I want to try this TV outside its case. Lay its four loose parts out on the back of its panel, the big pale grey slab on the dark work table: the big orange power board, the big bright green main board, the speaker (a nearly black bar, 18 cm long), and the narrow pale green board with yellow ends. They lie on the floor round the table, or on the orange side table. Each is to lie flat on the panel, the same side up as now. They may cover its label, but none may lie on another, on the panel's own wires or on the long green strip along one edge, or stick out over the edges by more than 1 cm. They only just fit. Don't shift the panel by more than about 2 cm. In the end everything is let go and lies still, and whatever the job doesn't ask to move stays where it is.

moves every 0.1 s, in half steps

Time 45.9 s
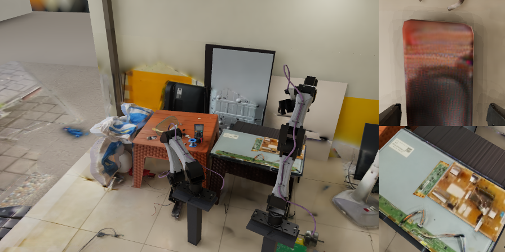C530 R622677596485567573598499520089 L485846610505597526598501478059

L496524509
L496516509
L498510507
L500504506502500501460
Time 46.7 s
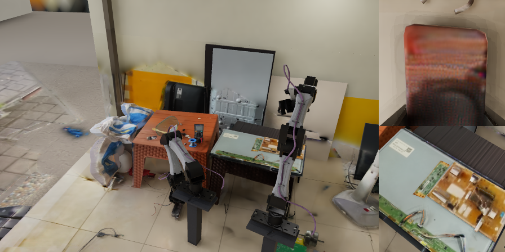C530 R622677596485567573598499521089 L484849611504596527598502478043

L496458514504500501490
L497440511
L491426521
L489440526507502502490
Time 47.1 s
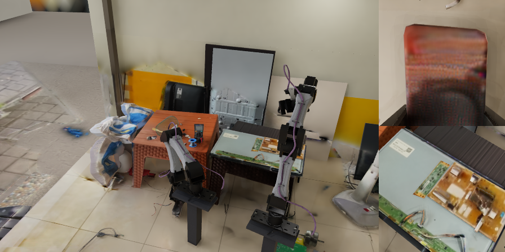C530 R622677596485567573598499521089 L485842610504596526598502478043

L493458519
L496478509
L501484502
L498484509
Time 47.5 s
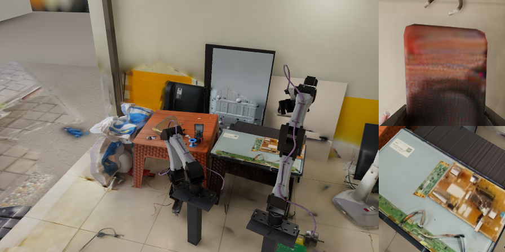C530 R622677596485567573598499521089 L485840610504596527598502478043

L496484514
L496484514
L496484514
L496486514
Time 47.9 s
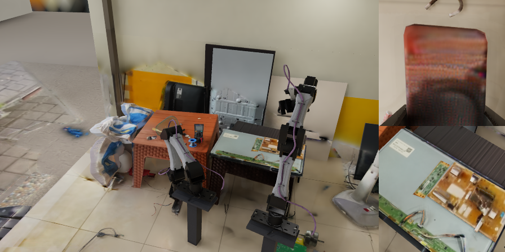C530 R622677596485567573598499521089 L485839611503596527598503478043

L497490511
L499496504
hold
hold
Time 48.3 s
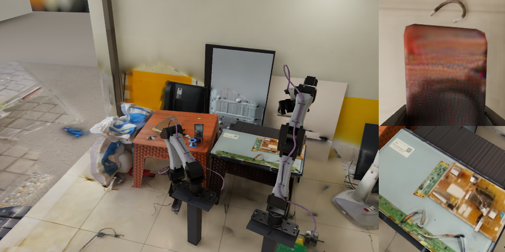C530 R622677596485567573598499521089 L484838612503596528598503478043

hold
hold
hold
L496480495499506498490
L492462488499514498490
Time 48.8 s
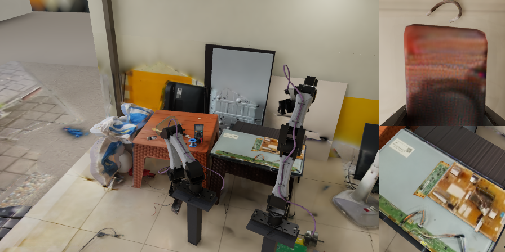C530 R622677596485567573598499521089 L485837611505596527597502476043

L496428470499532498490
L495408454499548498490
L511390443498564499490
L527384441496576499490
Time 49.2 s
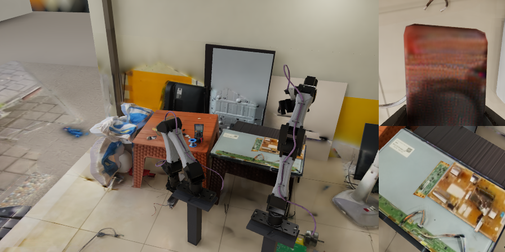C530 R622677596485567573598499521089 L483820606509596527590504456043

L550384449495584497490
L564384455493586496490
L567380471491584496490
L566374484491580496490
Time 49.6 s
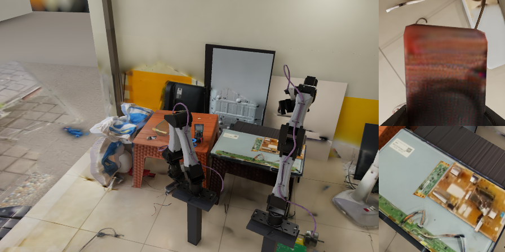C530 R622677596485567573598499521089 L488799605514596526565511425043

L575370473486578496490
L581368463482574495490
L592366451478572496490
L597366446474568495490
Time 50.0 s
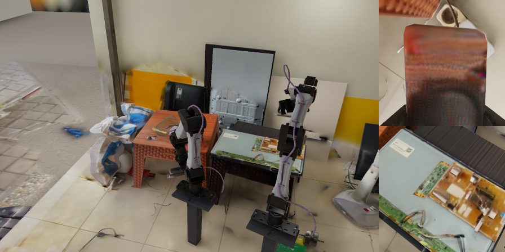C530 R622677596485567573598499521089 L499775606520596521530514406043

L600368449474564495490
L602370455474558497490
L605386466470550498490
L608398478468542498490
